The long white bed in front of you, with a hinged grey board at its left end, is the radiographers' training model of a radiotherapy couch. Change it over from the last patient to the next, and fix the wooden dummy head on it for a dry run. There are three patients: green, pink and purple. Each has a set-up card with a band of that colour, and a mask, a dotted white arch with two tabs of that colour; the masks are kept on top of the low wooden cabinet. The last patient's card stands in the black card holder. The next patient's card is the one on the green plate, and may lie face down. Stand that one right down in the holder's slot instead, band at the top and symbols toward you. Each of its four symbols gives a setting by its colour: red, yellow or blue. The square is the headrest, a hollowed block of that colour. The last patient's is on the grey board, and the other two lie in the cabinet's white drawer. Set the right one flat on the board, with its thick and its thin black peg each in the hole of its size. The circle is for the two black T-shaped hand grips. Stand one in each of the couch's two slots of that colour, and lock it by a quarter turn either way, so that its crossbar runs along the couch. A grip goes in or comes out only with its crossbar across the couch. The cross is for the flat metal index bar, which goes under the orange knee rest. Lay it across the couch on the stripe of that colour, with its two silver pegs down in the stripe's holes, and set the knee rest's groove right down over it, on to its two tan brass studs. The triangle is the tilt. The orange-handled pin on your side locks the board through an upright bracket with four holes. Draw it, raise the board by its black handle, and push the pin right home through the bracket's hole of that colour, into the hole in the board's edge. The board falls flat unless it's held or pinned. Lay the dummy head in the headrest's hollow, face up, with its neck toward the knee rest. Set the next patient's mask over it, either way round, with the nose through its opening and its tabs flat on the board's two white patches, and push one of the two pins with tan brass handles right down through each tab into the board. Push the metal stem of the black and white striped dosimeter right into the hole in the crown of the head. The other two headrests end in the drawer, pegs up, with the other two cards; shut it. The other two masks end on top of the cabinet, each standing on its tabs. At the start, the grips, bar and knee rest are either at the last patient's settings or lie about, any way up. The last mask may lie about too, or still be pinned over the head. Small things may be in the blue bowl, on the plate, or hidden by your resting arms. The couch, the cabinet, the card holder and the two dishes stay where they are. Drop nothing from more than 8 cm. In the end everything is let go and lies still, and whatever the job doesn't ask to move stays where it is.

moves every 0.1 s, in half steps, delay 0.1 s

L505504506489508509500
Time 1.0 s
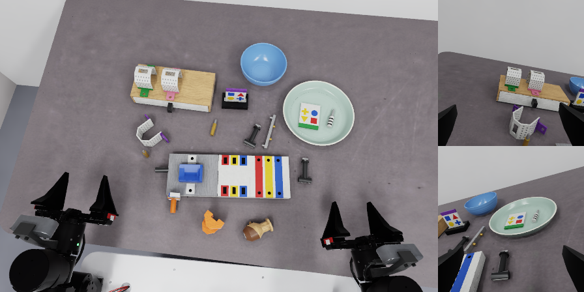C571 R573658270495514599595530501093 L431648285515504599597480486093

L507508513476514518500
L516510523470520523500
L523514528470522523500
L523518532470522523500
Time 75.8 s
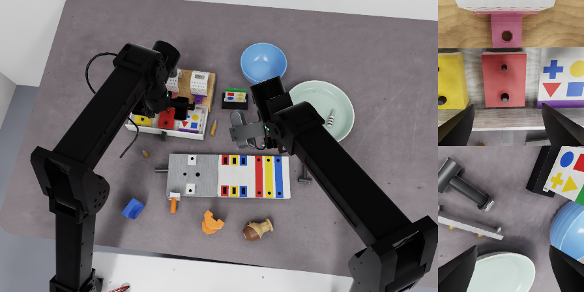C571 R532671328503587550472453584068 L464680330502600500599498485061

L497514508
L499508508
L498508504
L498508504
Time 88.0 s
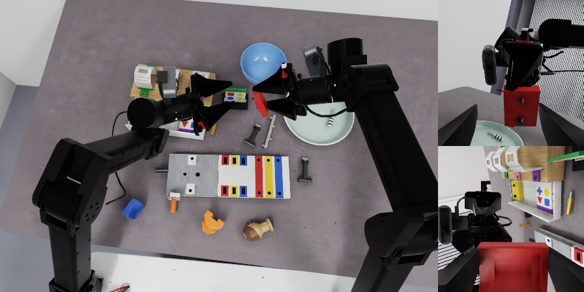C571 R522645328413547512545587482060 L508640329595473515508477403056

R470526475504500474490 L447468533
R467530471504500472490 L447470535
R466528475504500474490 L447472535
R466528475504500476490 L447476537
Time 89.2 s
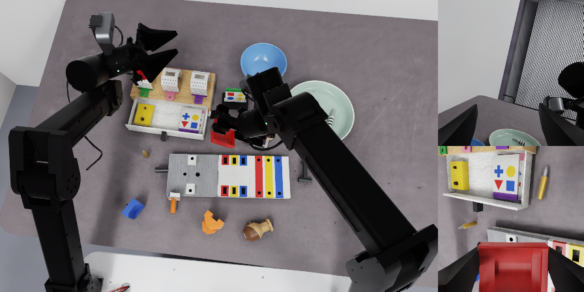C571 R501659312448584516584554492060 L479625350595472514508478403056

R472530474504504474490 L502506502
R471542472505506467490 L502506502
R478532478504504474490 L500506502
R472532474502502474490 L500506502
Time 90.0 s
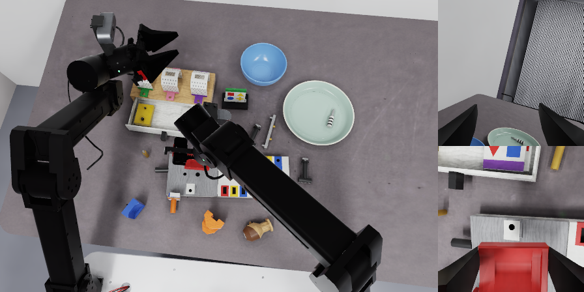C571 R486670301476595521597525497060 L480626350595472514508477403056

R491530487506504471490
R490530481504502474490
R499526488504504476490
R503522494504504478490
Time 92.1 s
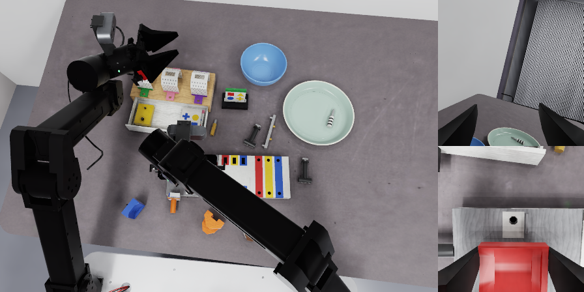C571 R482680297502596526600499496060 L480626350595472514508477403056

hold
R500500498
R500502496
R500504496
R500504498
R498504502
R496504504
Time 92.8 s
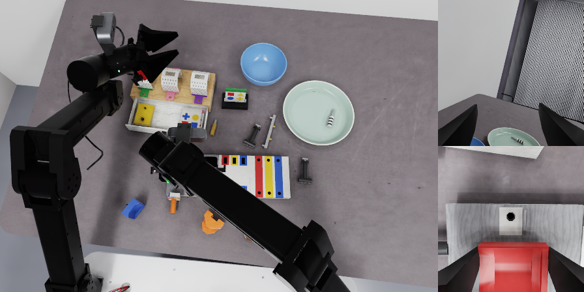C571 R482682296503597526600498496060 L480626350595472514508477403056

R498508502
R498510502
R500510500
R500506500
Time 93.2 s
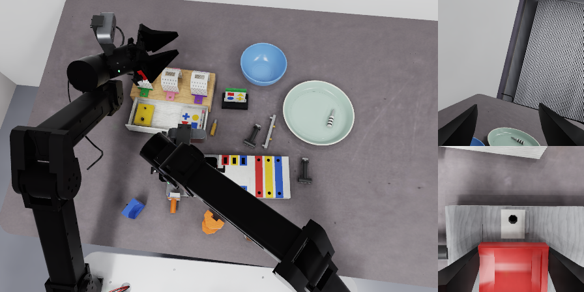C571 R482684297502596526600498496060 L480626350595472514508477403056

R500504500
R500504500
R500504500
R500504500
R500504500
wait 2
R500504500498500500514 L497504494484496505500
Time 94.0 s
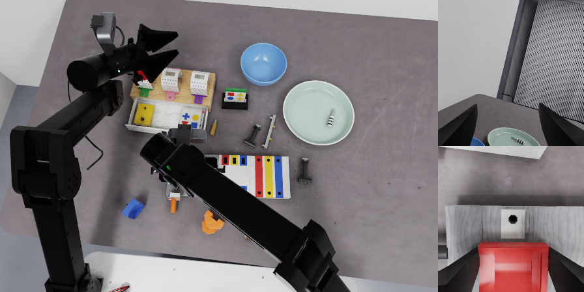C571 R482684297502596527600499496060 L480626350595472514508477403056

R500504500498500500513 L493508491469494509500
R500504500498500500511 L486506479465492511500
R504504498 L481512472463490513500
R503478492 L479518468463490513500
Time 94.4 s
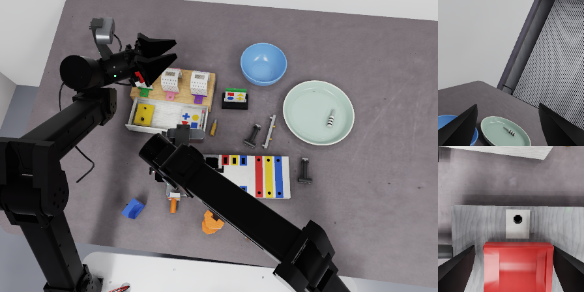C571 R481684297501596527600500497072 L478629347596482522513457410056

R503450490 L479518468463490513500
R527440486 L477520466463490513500
R549444482504500502500 L475522464463490513500
R535462487 L484514477479494508500
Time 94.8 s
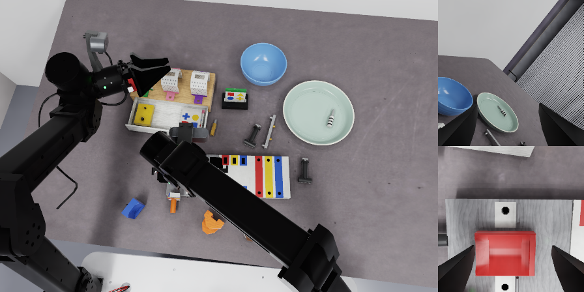C571 R486678294504597525600497497072 L474633340595497530522436426056

R536474497507500505500 L486514477481494508500
R556486497504500504500 L481516468475492510500
R544482498504500504500 L483508471481494508500
R540488496507500505500 L481512472481494508507
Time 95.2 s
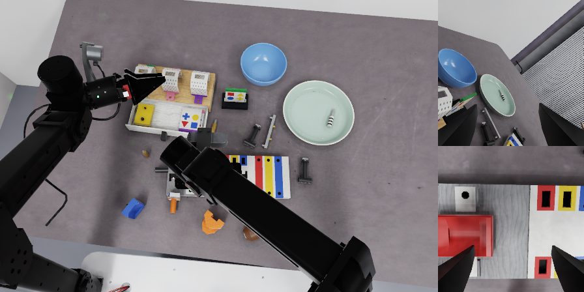C571 R496676291505597524600496496072 L471636335594508534528425440056

R549500486505500506500 L479518466475494510507
R535496489505498506500 L484510473481494510500
R508486501507498507500 L483512469479494510500
R493484507507498507500 L479518462471492513500
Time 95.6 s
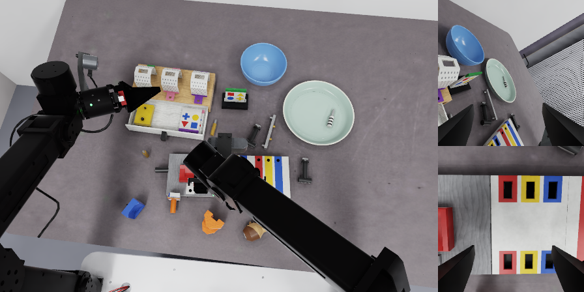C571 R505678288505597524600496496072 L468640329592519535534418455062

R490484505505498506500 L470522450465492513500
R492484505504500504500 L467528447465492513500
R492484505504500504500 L469526448465492515500
R492486505504500504500 L474524450465492515500
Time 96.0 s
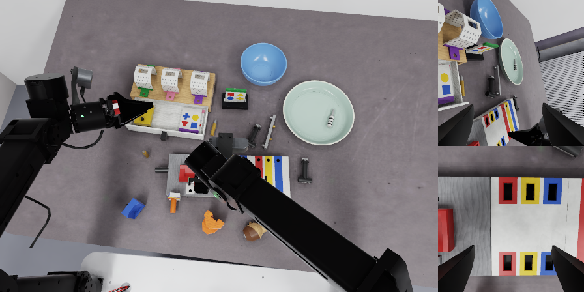C571 R505677288504597525600496496072 L462645320588535533543412479062

R494488503 L474522452465492515500
R496492502 L474520454465492513500
R496494502 L474522452465494513500
R498496502 L474524450465494513500
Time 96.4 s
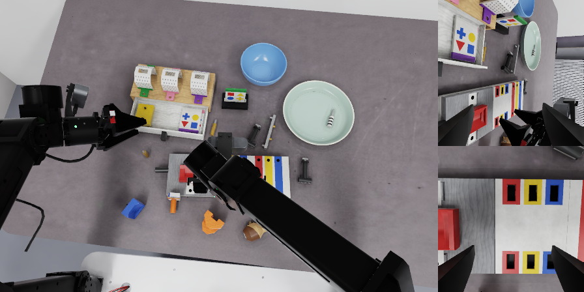C571 R504676289503596526600498497072 L457651310583550526550414505062

R500498502 L473524448465494515500
L474524450465492515500
L474522450465492513500
L471524448463492513500
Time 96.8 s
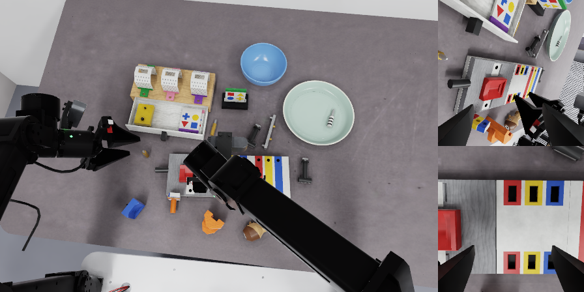C571 R504676289503596526600498496072 L452657301577562515557423529062

L474524450461492513500
L476524454461492513500
L476526454461492513500
L476528452461492513500
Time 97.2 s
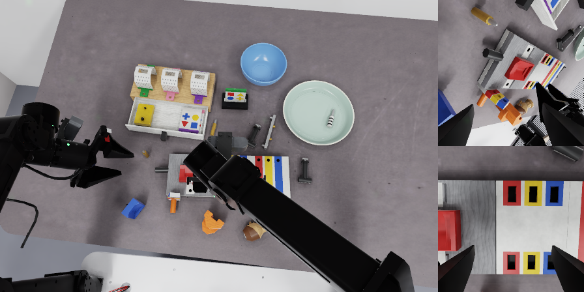C571 R504676289503596527600498496072 L447662291571570502560438550062

L476528450461492513500
L478528450459492514500
L480526454459492514500
L482524457459492514500
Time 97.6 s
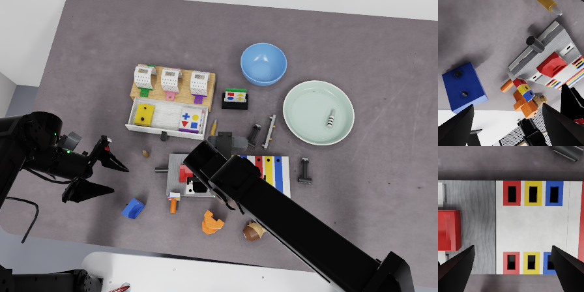C571 R504676289503596527600498496072 L443668282565574484561461569062

L486524459459492514500
L489522463463492513500
L492514473475494510500
L496510478475494508500
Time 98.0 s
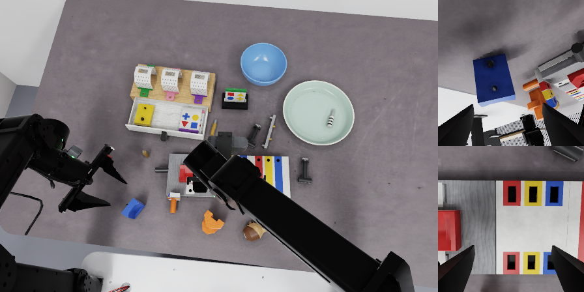C571 R504676289503596527600498496072 L441672277561574472560480577062

L500512480471494509500
L500510482473496508500
L503508488484498505500
L505508492492500505500
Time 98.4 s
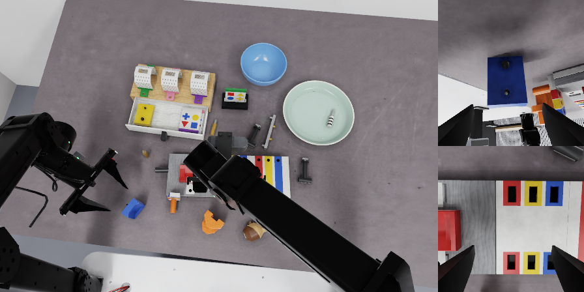C571 R504676289503596527600498496072 L440675274559572463558495581062

L507510491
L507512491
L505508493
L504502496
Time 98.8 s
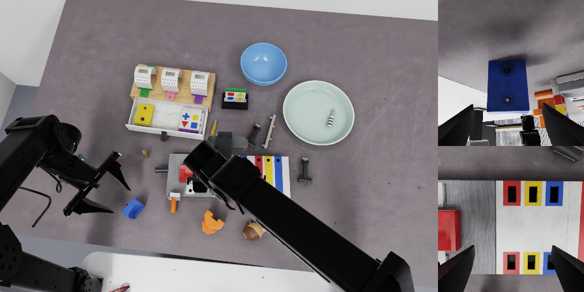C571 R504676289503596527600498496072 L442677273558572461558497581062

L502498496
L501498494
L501498494
L502498496
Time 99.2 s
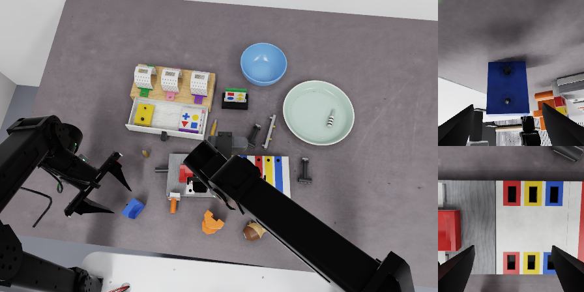C571 R504676289503596527600498496072 L442677273558572461558497581062

L502496498
hold
hold
hold
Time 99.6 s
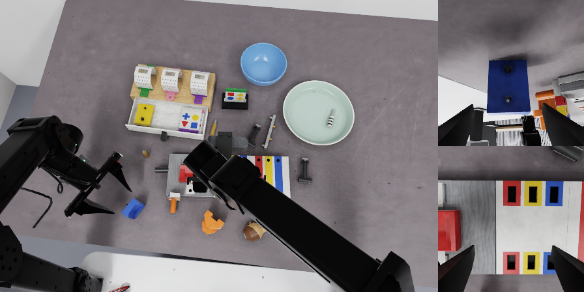C571 R504676289503596527600498496072 L442677273558572461558498581062

hold
L509514493
L517528488498500498500
L517534492
L514532497
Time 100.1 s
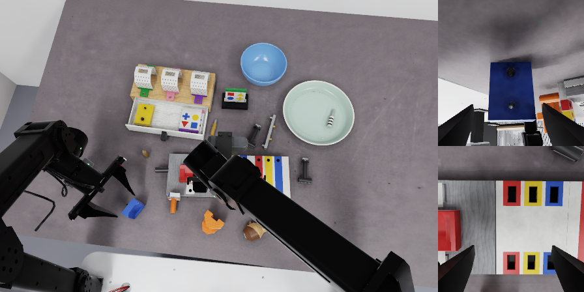C571 R504676289503596527600498496072 L444680271558571459559499581062

L510528499
L506518501
L506516501
L506516499
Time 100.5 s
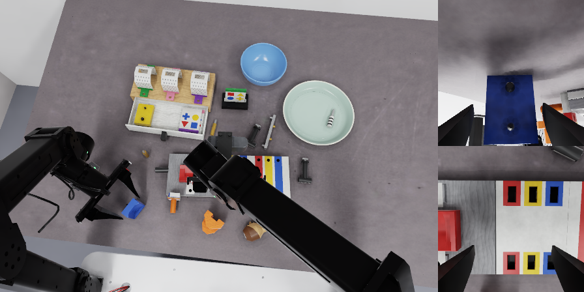C571 R504676289503596527600498496072 L445684270558571460559498581062

L506518497
L506516499
L506516499
L506516499
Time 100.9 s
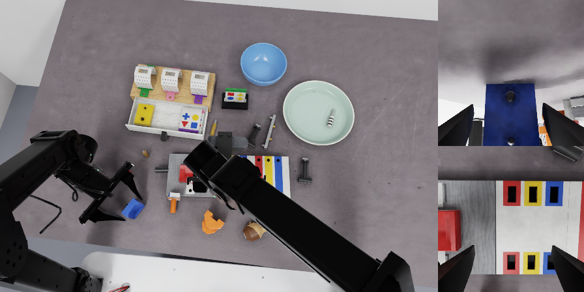C571 R504676289503596527600498496072 L446687269558571460559498581062

L504510500500498500460
L502504502500498500460
L502502502500500500460
L500502502500500500460
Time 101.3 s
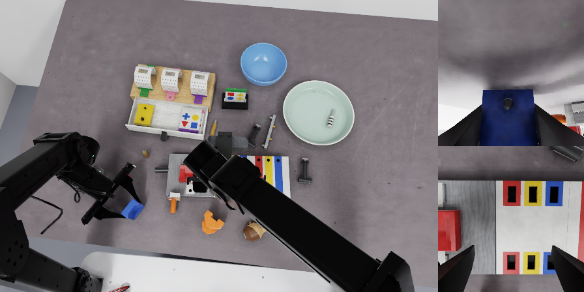C571 R504676289503596527600498496072 L447688269558571460558499581043

L500502502500500500460
L500502502500500500460
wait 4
L500486502
L500470502
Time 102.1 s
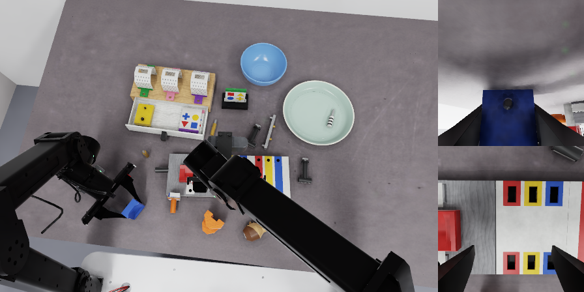C571 R504676289503596527600498496072 L447688269558571460558499581044

L500450500512508505490
L502440500523514510490
L505440514529518513490
L506446526531520515490
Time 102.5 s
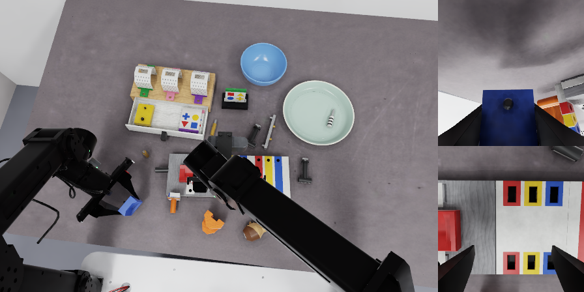C571 R504676289503596527600498496072 L447679271552578466563492577044

L507456538531520515490
L508462543531520515490
L509468551533518515490
L511470559535518515490
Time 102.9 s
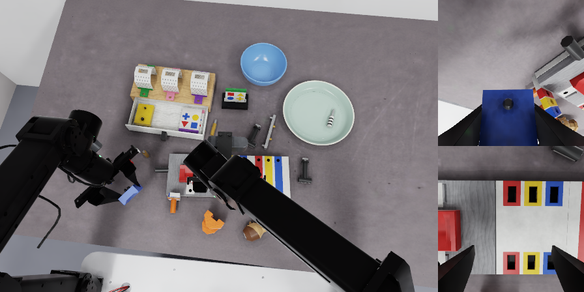C571 R504676289503596527600498496072 L449671280539590479575482564044

L512474563535520515490
L512480563536520517490
L512486569538520517490
L513486575537520515490
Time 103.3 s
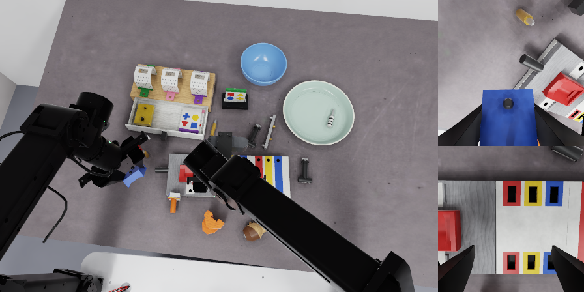C571 R504676289503596527600498496072 L452667291529595493583478551044

L515488579539522515490
L515492579539522515490
L515494579540522517490
L515494579540522517490
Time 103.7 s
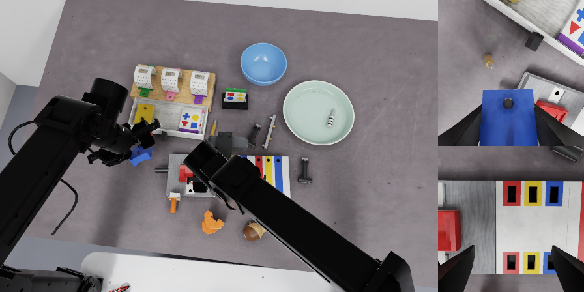C571 R504676289503596527600498496072 L455666304520597512591477535044

L515496581541522514490
L516500585541522514490
L515502581542522516490
L516504573542522516490
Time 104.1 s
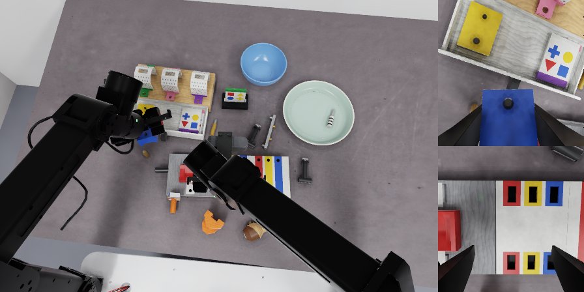C571 R504676289503596527600498496072 L458667319513593534597481515044

L516508573541522514490
L517512577541522514490
L516518571542522516490
L516518563544522516490
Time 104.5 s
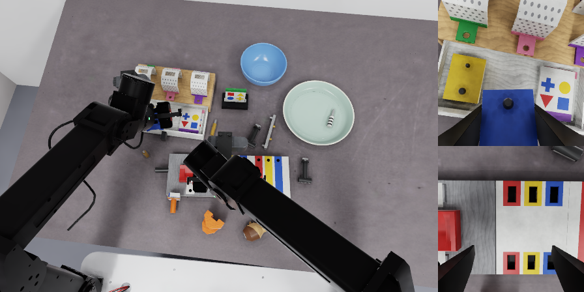C571 R504676289503596527600498496072 L460671329511586550599487500044

L512506543531514509490
L509506533531512507490
L508512527533514509490
L508510523529514509490
